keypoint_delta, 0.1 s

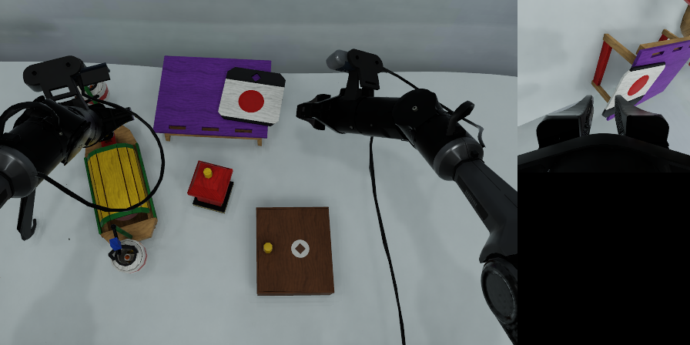R 88 676 370, -60 68 42, -80 -57 -20, 23. L -267 651 333, -16 86 48, -95 -1 -30, 21. Camera 791, 0 93 36, 100 0 0

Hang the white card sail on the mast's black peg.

R513519513466486483472466487 L500500500496501498504501501
